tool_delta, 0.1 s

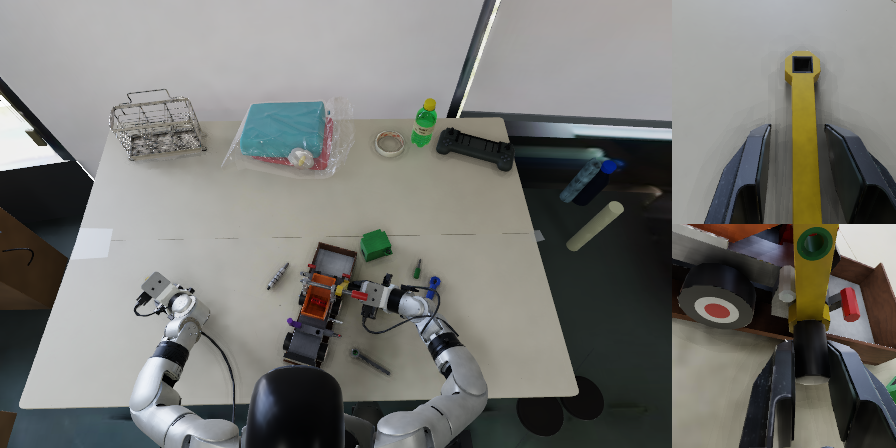R 51 956 350, -78 46 43, 26 -38 89, 18. L -408 984 345, -65 61 45, 57 0 82, 33. Camera 995, 1 88 48, 100 -1 0

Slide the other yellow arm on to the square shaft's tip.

R500500500500500500482 L500502502499499500467
